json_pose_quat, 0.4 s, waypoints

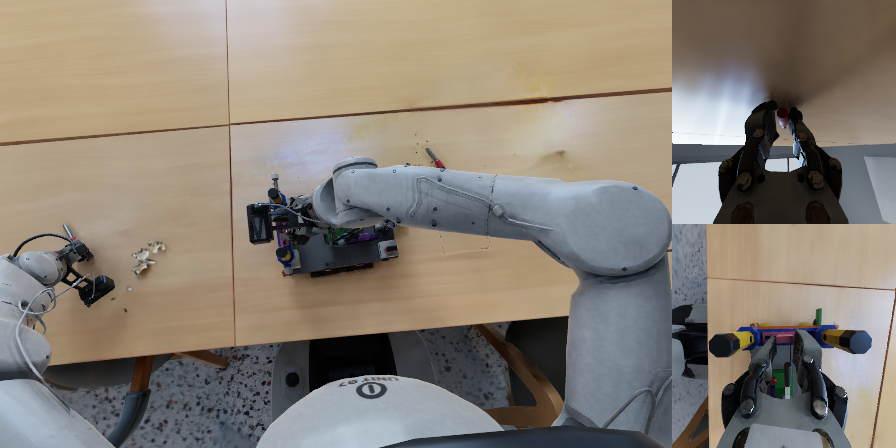R 391 131 187, -2 62 -78, 100 6 2, 23. L 409 681 15, 34 21 -92, -53 85 -1, 14. Camera 238 32 909, 20 -2 -98, -9 -100 0
{"right": {"position": [0.391, 0.131, 0.187], "rotation": [0.230, -0.646, -0.689, -0.234], "gripper": 0.023}, "left": {"position": [0.409, 0.681, 0.015], "rotation": [0.198, -0.272, 0.940, 0.054], "gripper": 0.014}}

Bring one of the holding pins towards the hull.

{"right": {"position": [0.391, 0.131, 0.183], "rotation": [0.230, -0.646, -0.689, -0.235], "gripper": 0.000}, "left": {"position": [0.409, 0.682, 0.015], "rotation": [0.195, -0.268, 0.942, 0.056], "gripper": 0.000}}
